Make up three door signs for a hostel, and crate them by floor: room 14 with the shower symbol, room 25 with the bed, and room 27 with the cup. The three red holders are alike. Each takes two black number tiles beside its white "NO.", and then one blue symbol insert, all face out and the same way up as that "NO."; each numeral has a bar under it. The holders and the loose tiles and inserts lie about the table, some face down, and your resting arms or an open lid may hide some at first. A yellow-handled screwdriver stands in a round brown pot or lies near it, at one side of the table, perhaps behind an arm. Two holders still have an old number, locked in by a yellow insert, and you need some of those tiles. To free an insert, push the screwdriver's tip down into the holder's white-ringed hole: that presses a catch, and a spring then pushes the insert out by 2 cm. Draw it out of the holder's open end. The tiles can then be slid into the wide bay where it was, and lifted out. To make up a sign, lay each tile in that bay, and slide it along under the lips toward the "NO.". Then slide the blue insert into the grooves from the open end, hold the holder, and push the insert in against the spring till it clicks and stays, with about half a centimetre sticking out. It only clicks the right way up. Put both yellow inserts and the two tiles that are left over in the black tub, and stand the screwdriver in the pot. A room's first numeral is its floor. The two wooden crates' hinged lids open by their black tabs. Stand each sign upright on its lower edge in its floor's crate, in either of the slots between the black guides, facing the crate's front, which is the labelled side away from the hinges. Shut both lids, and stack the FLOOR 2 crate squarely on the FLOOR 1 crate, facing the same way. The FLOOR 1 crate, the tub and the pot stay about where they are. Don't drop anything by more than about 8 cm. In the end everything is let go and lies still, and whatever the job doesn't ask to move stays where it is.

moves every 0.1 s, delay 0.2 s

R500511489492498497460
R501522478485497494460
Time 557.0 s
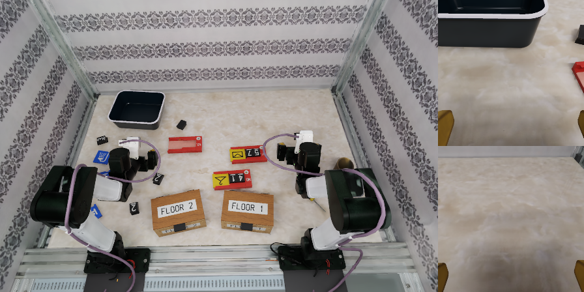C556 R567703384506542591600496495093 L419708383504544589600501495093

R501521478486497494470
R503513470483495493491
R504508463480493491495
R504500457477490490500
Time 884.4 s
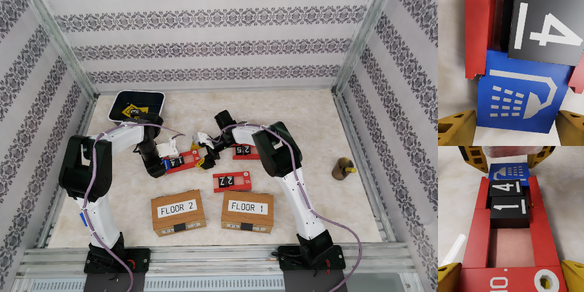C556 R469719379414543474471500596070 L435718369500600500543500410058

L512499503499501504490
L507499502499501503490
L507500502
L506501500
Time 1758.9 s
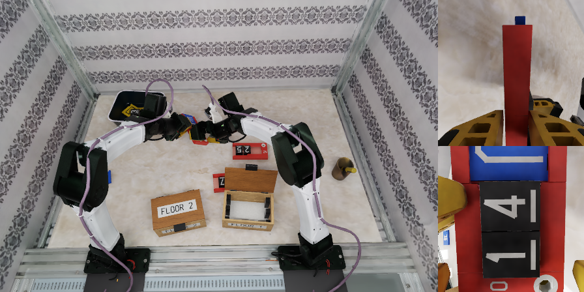C556 R476699387421561505558572538091 L467692396554569549567430525016

R500500499500500499469
R500500499500500499469
R500500499500500499484
R500500499500500500491
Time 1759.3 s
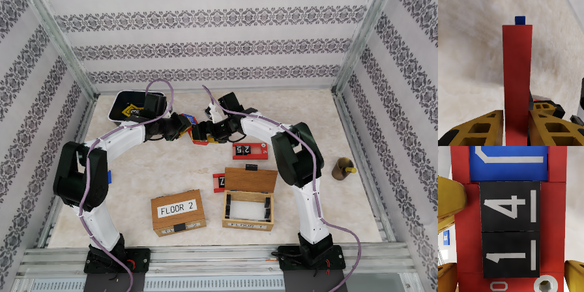C556 R476699387421561505558572538073 L467692396554569549567430525016

R500500499500500500490
R500500499500500499490
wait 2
L500500500500500500522
L500500500500500500522
L499501500499500500515
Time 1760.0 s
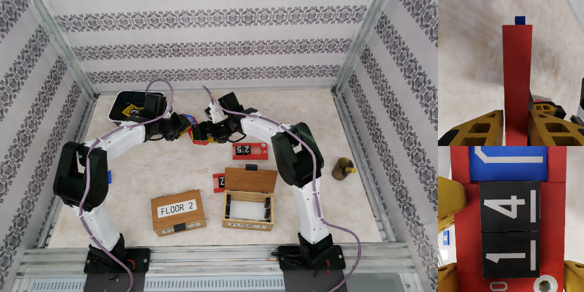C556 R476699387421562506559572538070 L467692397554569549567430525022

R501497500 L498503498
R501496502 L498503498
R501496502 L499503497
R501496502 L492501491496500502500
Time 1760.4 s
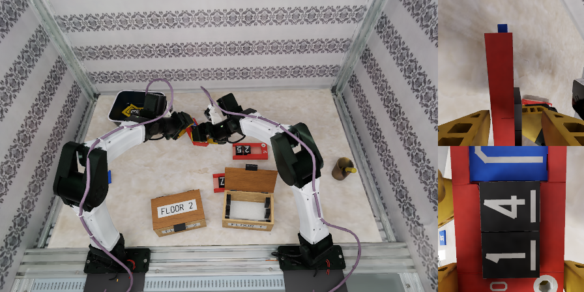C556 R476700387423563505560571537070 L468691397555568549566429524036

R500496502 L486498485495500502500
R500496501 L480488479496500502500
R499496501 L476483478497499502500
R499496500 L475486479496499503500
R499496500 L482496482495500503500
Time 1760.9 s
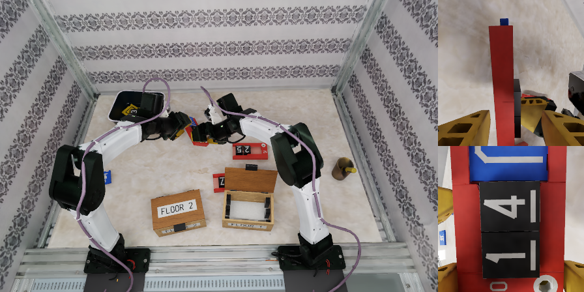C556 R476700387423563505560571537070 L464686394554568549566429524036

R499497500 L486501486496499503508
R499498500 L488501490497498503508
L488498493499498502500
L491502496499498502500
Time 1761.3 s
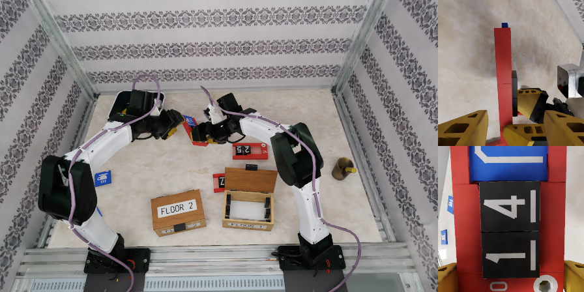C556 R475699386422562505559571538070 L460681391553568550567430525044

L495509498498498502500
L499515499497499502500
L501517500497499502500
L503518502497499502500
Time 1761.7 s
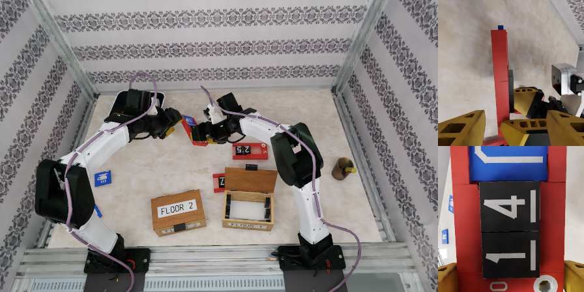C556 R475699386422562505559571538070 L459679390553567551566429524044

L502518503497499502500
L501517503497499502500
L501517502497499502500
L501518502497499502500
L501518502497499502500
L501517502497499502500
L501516502497499502500
L500512501498499502500
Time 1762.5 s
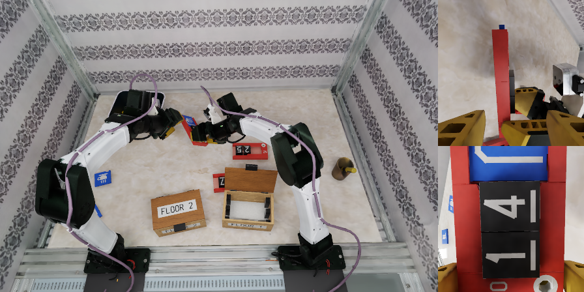C556 R475699386422562505559571538070 L460681390553568551566429524044

L499506501
L498501501
L499499502
L499499501
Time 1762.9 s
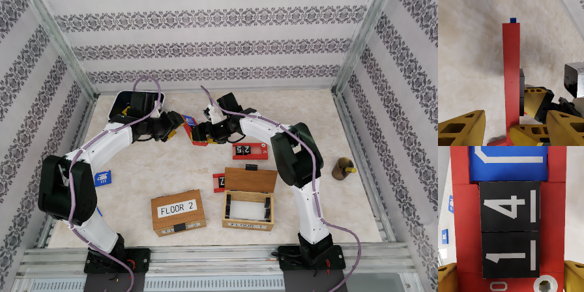C556 R475699386422562505559571538070 L460684390553569549567431526044

hold
hold
L504503505501499499500
L508506510502499498500
L511511511
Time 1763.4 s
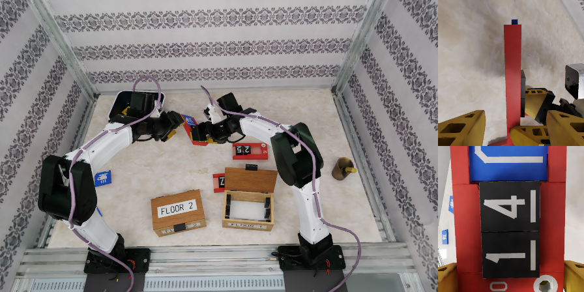C556 R475699387422562505559571538070 L460684391552569550567431526044

L511514509500500498500
L509513507
L507510505
L505506504
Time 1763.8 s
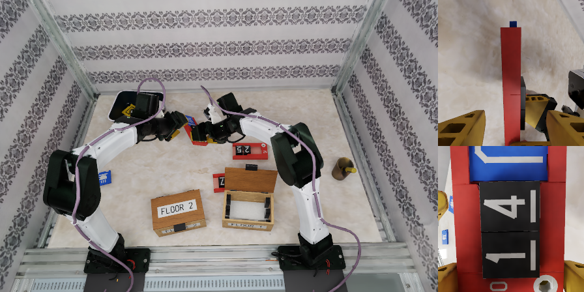C556 R475699387422562505559571538070 L463687393553568550567430525044

L505506503499500500500
L505507503
L505508503
L506506504
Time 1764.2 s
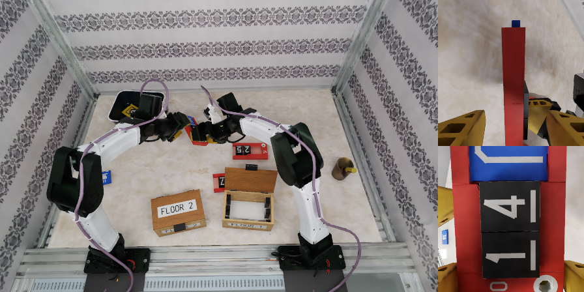C556 R475699387422562505559571538070 L464690394553569550566430526044

L505502504
L503500503
L502499503
L501499502
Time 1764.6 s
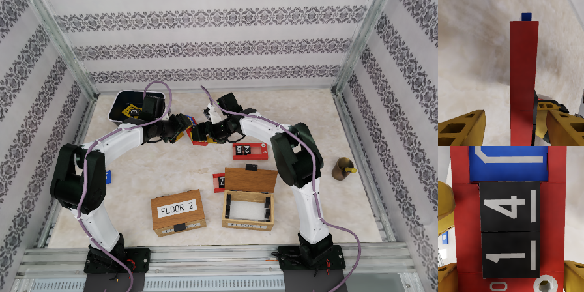C556 R475699387422562505559571538070 L466692395553569549567430527044

hold
hold
L501500501499500500464
L501500501499500500464
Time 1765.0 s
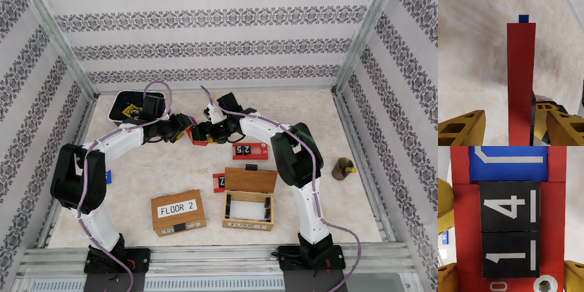C556 R475699387422562505559571538070 L466692395553569550566430526044

L501499501500500500482
L499500500499500500493
L499500500499500500493
L499500500499500501493
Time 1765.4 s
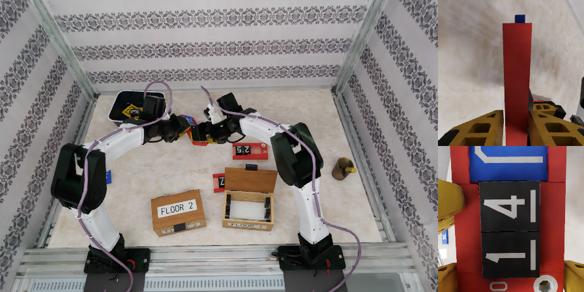C556 R475699387422562505559571538070 L466692395553568550566430526016

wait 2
R500499500500500500522
R500500500500500500522
R500500499499500500515
R501501497 L501492503503500498490
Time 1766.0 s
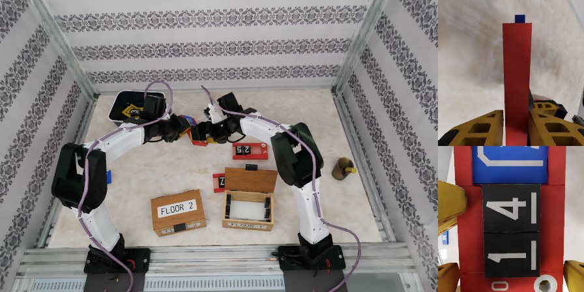C556 R475699387421561506558571539090 L465694395551571548567432529016

R501502497 L502488505505501497490
R501502497 L503488505505501497490
R510499495497499499500 L503488505505501497490
R519496492496499498500 L504488504504501498490
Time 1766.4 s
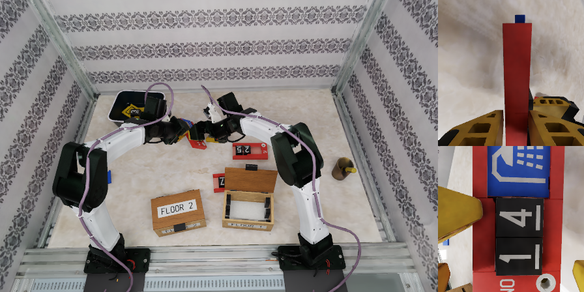C556 R475699387421561506558571539091 L465695394551572547568433530016

R528489492496499497500 L504489503504501498490
R532483491496500497500 L503491502503501498490
R529478489497499498500 L502491502503501498490
R522479488 L502493501
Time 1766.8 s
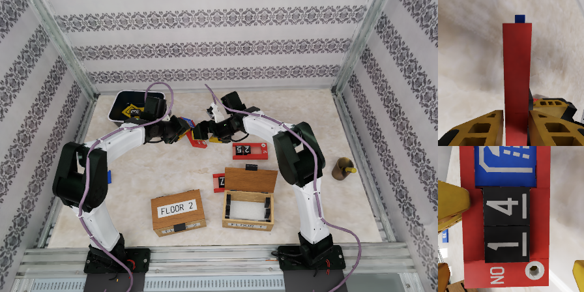C556 R481698388422562504559572537091 L465695395551571548567432529016

R517484489498499499500 L502494499
R514488491498500498500 L501495498
R511490493 L501496498
R506492493 L500497499
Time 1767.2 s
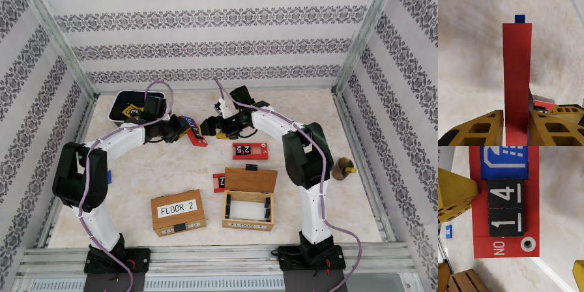C556 R486693388422562505559571538091 L466694396552570549567431527016

R501494493
R497495493 L499502499
R495497494 L500502499
R494498495 L500502499
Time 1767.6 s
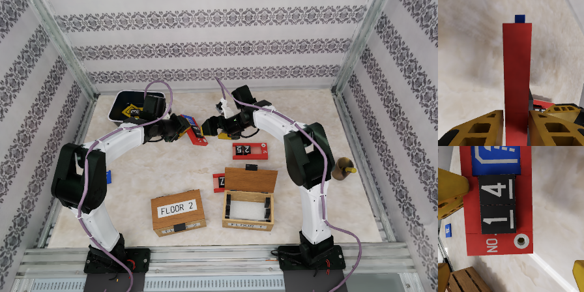C556 R487693387422563504560571537091 L466692395553569549566430526016

R493498495 L500502499
R494498495 L499502499
R496498496 L499502499
R497498498 L499502499
R498498498 L500502499
R498498498 L500502499
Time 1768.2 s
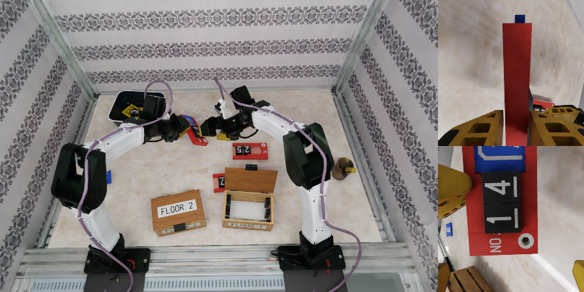C556 R486693386422563503559572537091 L466692395553569549566430526016

R498498498 L499502499
L499502499
L499502499
R502499501 L500502499
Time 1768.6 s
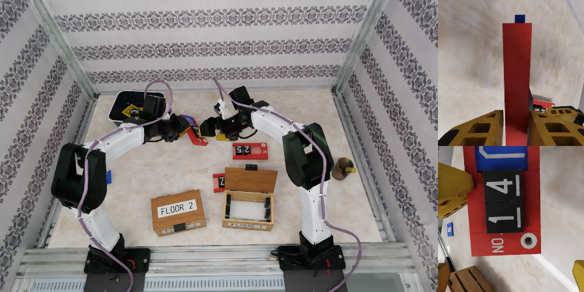C556 R485693386422563503560572536091 L466692395553569549566430526016

R502499501 L500502499
L499502499
L499502500
R501502499 L499502499
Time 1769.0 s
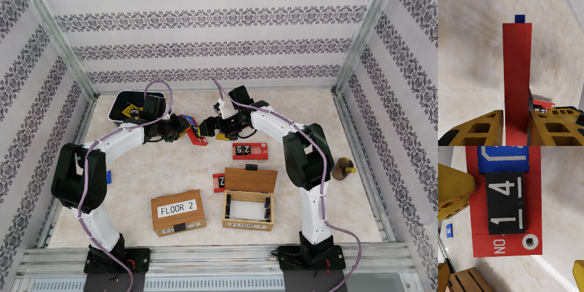C556 R485692386423563504560571536091 L466692395553569549566430526016

R501502499 L500502499
L500502499
hold
L499502499
L499502499
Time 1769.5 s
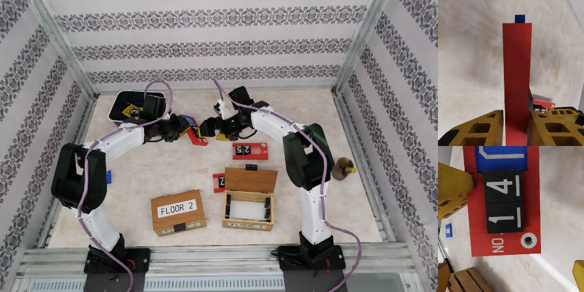C556 R485693386423564504560571536091 L466692395553569549566430526016

R493501503502500502500
R486503506503500502500
R482507505503500502500
R480511503
R482515502
R486520503
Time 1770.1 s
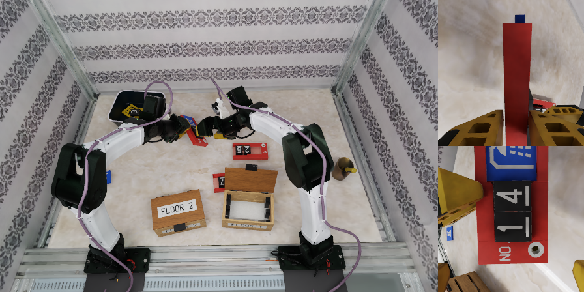C556 R482692387421562506559571539091 L466693395553569549567430526016

R490522503497500499500
R492525503496500498500
R491528502495500498500
R490530501495499497500
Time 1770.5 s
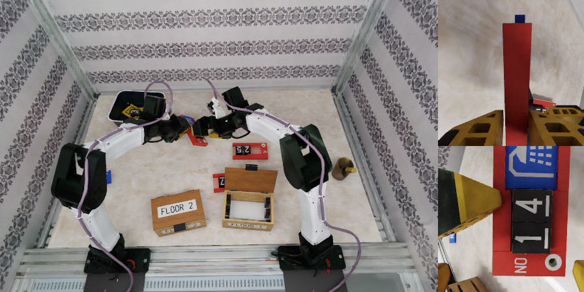C556 R479690387420560508557571541091 L466693395553569549567430527016

R489531501495499497500
R491528502496499497500
R493524503496500498500
R494520504497500498500
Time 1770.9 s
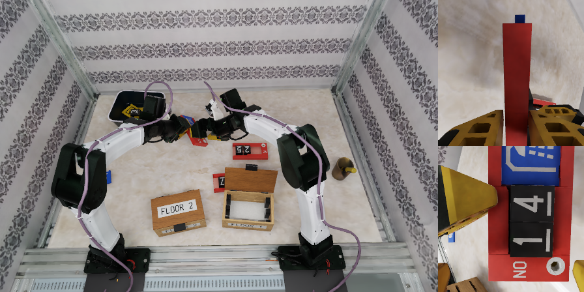C556 R477694385421561506558571540091 L466693395553569549567430527016

R495519505497500499500
R495520504497500498500
R495520504497500498500
R495518503
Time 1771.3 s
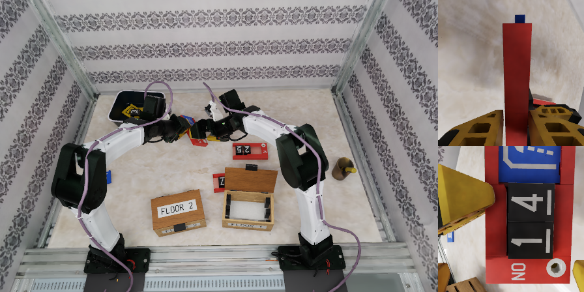C556 R477694386421561506558571540091 L466693395553569549567430527016

R496510503
R498502502
R499496502
R500498501
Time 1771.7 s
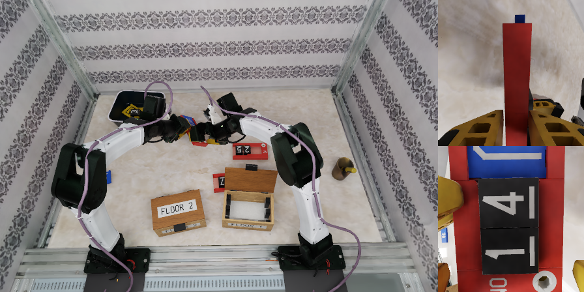C556 R475699386422563504559571538091 L466693395553569549567430527016

hold
hold
hold
R501499500500500500469
R501499500500500500469
